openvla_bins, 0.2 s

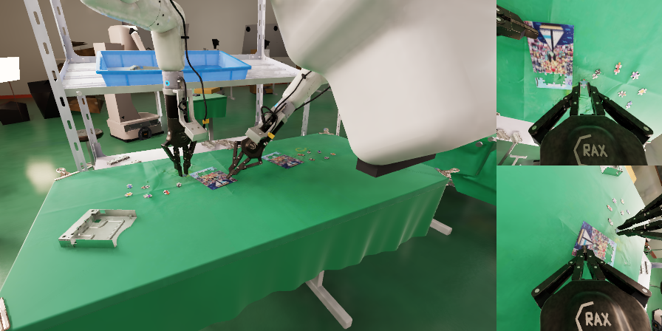R -62 34 829, -63 77 0, -76 -63 18, 0. L -213 20 827, -1 92 39, -69 28 -67, 18. Camera 381, 0 -92 -40

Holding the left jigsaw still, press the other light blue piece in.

128 127 128 129 128 128 0 145 126 139 128 135 131 8
